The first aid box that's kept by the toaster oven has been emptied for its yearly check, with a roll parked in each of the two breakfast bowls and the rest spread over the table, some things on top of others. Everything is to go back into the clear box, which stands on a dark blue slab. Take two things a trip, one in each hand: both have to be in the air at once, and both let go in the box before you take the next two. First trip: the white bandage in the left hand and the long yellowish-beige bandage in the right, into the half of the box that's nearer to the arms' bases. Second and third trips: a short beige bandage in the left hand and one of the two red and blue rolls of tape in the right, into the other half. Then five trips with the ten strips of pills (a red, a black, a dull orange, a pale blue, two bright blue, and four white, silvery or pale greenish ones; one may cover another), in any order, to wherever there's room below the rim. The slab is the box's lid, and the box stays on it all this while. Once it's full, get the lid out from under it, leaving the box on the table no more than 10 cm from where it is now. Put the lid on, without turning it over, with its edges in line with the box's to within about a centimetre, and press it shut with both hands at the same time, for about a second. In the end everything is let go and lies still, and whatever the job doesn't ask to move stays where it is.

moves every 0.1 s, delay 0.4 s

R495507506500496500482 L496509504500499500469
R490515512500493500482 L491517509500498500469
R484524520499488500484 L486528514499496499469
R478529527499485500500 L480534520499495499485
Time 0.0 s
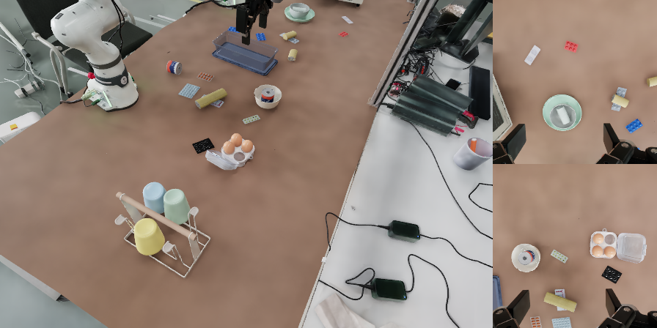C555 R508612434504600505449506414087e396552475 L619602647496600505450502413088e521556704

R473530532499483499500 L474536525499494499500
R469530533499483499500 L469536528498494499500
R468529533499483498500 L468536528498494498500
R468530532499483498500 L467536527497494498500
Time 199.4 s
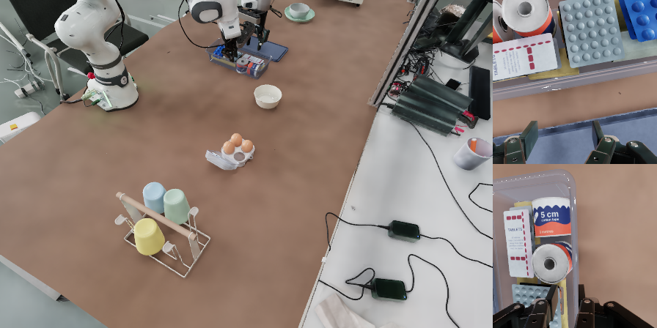C555 R491696539512598518452522415028e406556489 L517706578490598484425503566065e533571680

R488502546497500505511 L515505486503521504500
R491505546497499505500 L516506486502520504500
R493507546497499505500 L517506486502520504500
R494508546497499506500 L518506486502521503500
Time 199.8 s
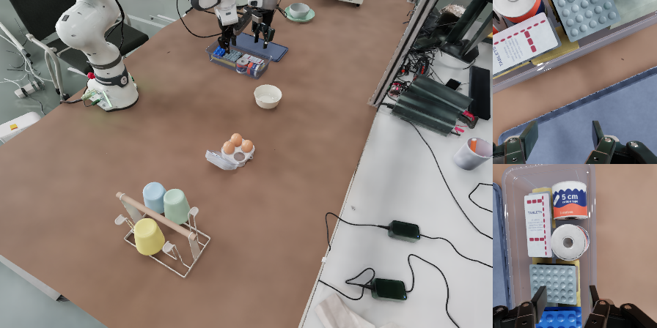C555 R488691549511598515452519414059e401554492 L524705579492599489440503580065e536572682

R494508546497500506500 L520506486501521502500
R494508546497500506500 L521506486501522501500
R494508546497500505500 L521506486501522501500
R494508546497499505500 L521506487501522501500
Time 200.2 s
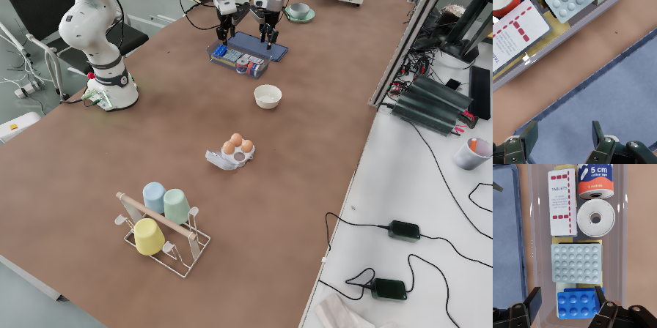C555 R485690562510599512452515414065e404556494 L531705578491599495458501591065e540575682

R494508547496499505500 L521506487501521501500
R494507547496499505500 L521507488500521501500
R494507547496500505500 L521507488500521501500
R494507547496500505500 L521508488500521501500
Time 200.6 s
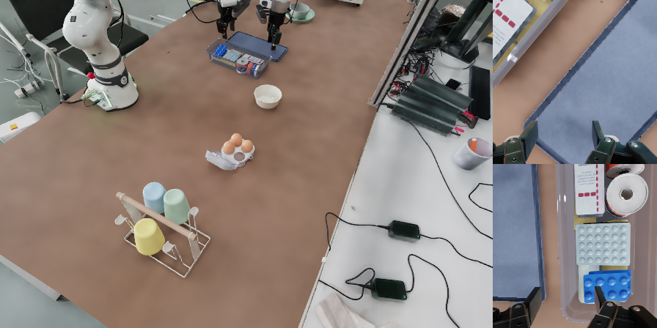C555 R484690576508599510452512413065e410559498 L538704578493600498480500598065e543578682

R494508547496499505500 L522508488500522501500
R495508547496499505500 L522508488500522501500
R495511547496499505500 L522509489500522501500
R495514547495499505500 L522509489500521501500
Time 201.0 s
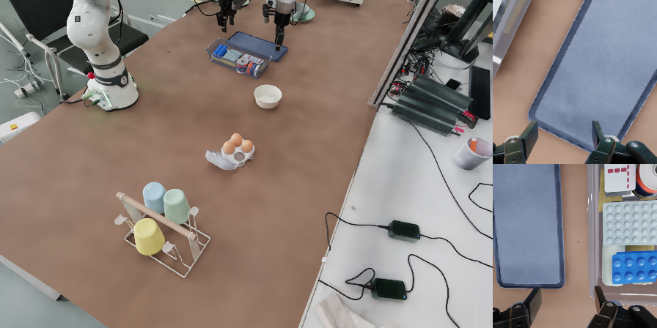C555 R483690590506600507452509413065e416564504 L546704577496600500503500600065e545580682

R496523543495500505500 L520513489500521501500
R496531540496500505500 L519516489499521501500
R497541531497500504500 L514523490499516502500
R498546522498499504500 L510528491500511503500
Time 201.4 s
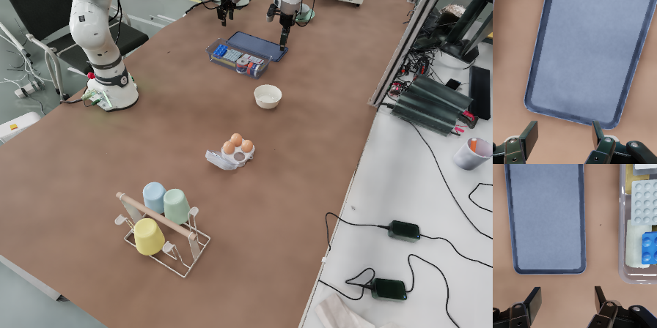C555 R482690604504600504452505413065e420570511 L553704577500600501526499597065e547582682

R498538513498499503500 L505527491500506504500
R498534508 L502526490499503504500
R499528505 L500524490499502503500
R498526504 L499522490499501503500
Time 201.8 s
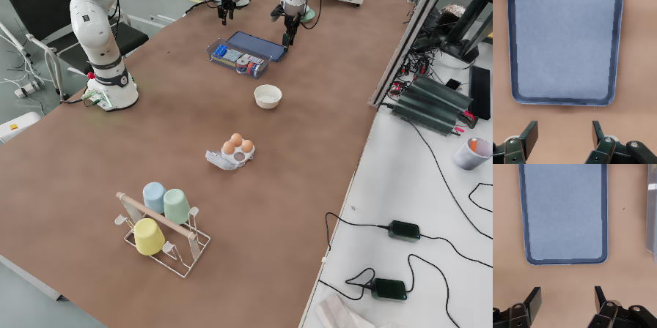C555 R481697615502600501452502413065e425578519 L559706576503600501544498590065e549585682

R496521503 L499519489
R496519504 L499518489
R495517504 L500517489
R496516504 L499517489
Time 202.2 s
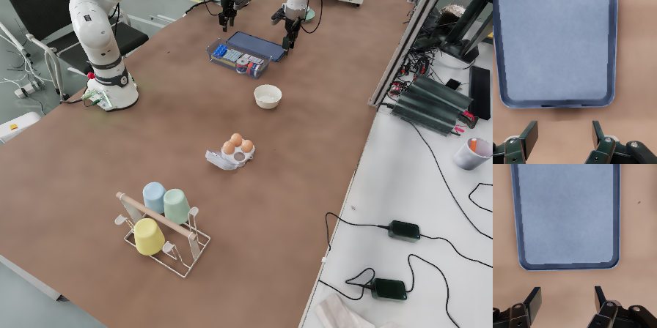C555 R482707616501600500452500412065e428585523 L560711577502600501548498588065e551588682

R496516503 L499517489
R496513503 L499516488
R495514503 L499515488
R495514503 L499514488
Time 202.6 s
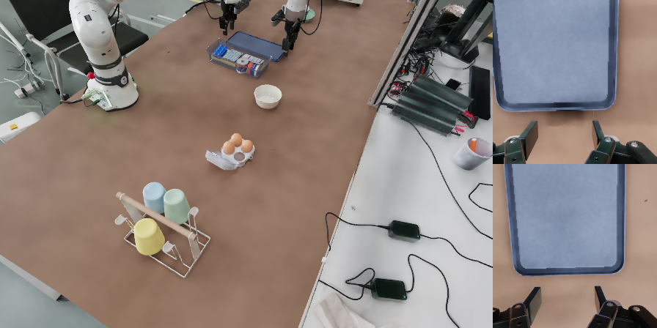C555 R482711616501600500452500412065e430587524 L560712577502600501548498588065e552589681

R495514503 L499514488
R495512503 L499513488
R495510503 L499512489
R495508503 L499510492
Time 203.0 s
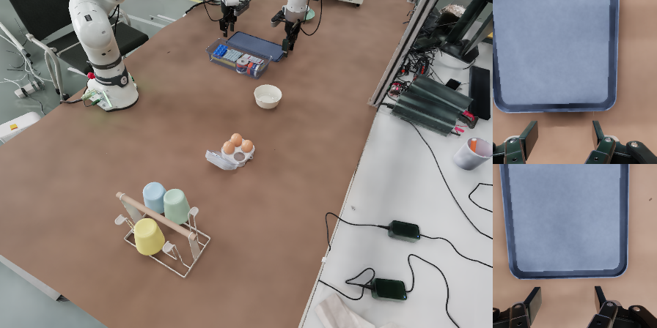C555 R482713616501600500452500412065e430588524 L560713577501600501548498588065e552590681

R495506503 L499505495
R496505503
R497504502 L501497501
R499502501 L500497503
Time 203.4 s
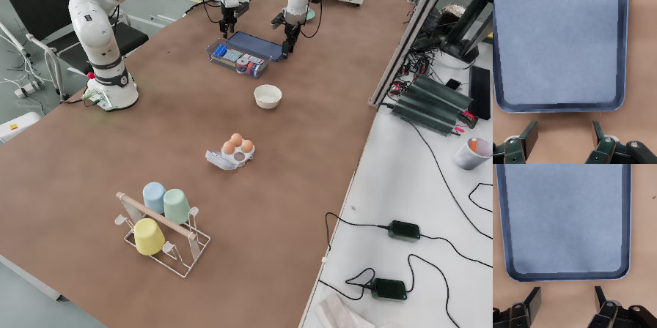C555 R482715616501600500452500412065e431589525 L560716575500600500548500588065e553592680

L500498503
L500498503
L500498503
L500498503
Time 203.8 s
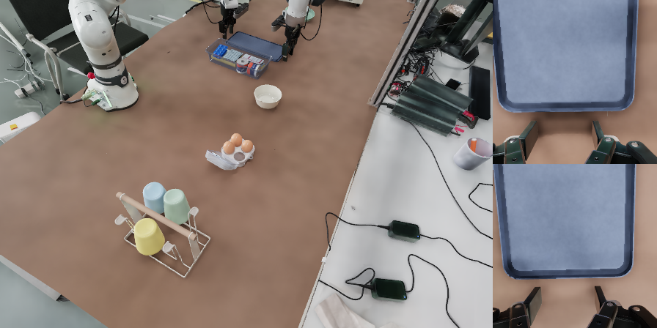C555 R481717617500600500452500412065e431590525 L560717573499600500548500588066e553594679

R499499499 L500498503
R499499499 L500498503
R499499499 L500498503
R499499499 L500498503
R499499499 L500498503
R499499499 L500498503
L500498503
L500498503
L499498503
L499498503
L499499502
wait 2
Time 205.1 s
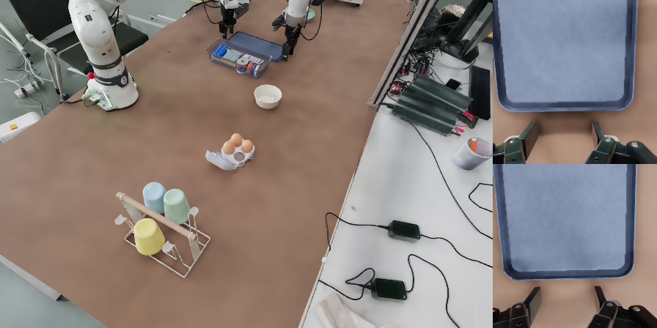C555 R482717617500600500452500412065e431591525 L560717574499600500548500588066e553594679

hold
hold
R501499498 L497500500
R503499497 L494500501
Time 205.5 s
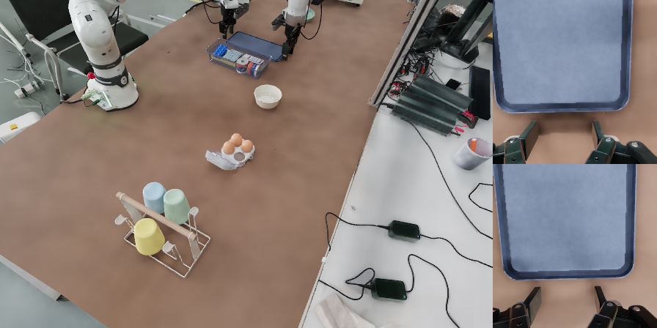C555 R482717617500600500452500412065e431591525 L560716575500600500548500588066e553593679

R506499495 L490500503
R510499493 L488500505
R513500491 L486500507
R515500490 L486501508
R512501492 L489500506
R515501491 L485502508
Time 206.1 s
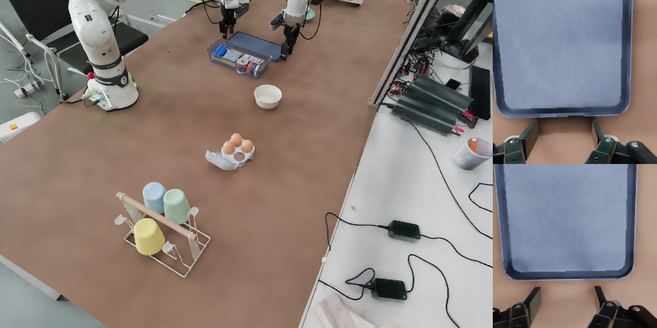C555 R482717617500600499453500412065e431591525 L558717575499600501549500587066e553593679

R518501490 L482503508
R520501488 L479504509
R522501487 L477505510
R525502485 L474506512
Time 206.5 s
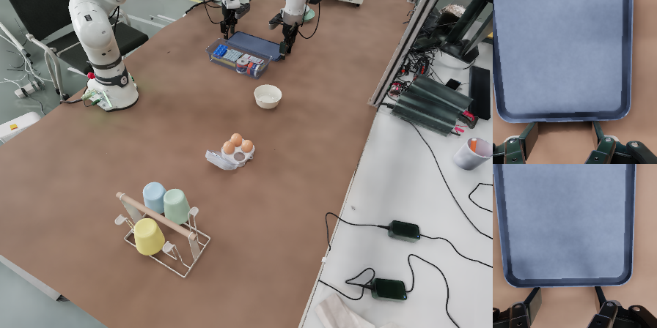C555 R483716616500600500453500412065e431591525 L557716576500600500549500587066e553591680

R526503484 L472507513
R522506484 L475506511
R512506491 L487502505
R500500500 L500500500500500500500
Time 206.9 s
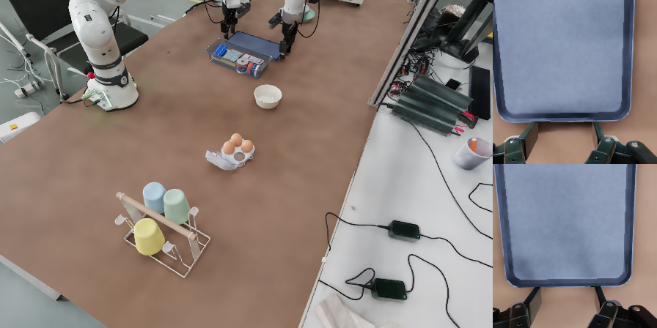C555 R485715616500600500453500412065e432591524 L556716577501600499549501587066e552590681

R500500500
hold
hold
hold
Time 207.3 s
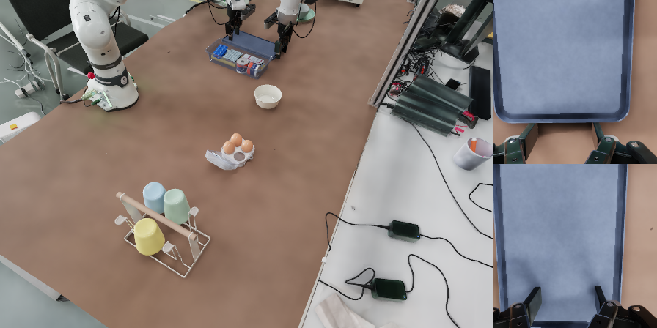C555 R490715612500600499452499412065e433591523 L552717579500600500550500586066e552589681

R500494500 L501499499
R499487501 L501498499
R492485506 L502498499
R484485511 L502497499
R477490515500502501500 L501497498
R472495517500503501500 L501497498
R470499518500505501500 L500497498
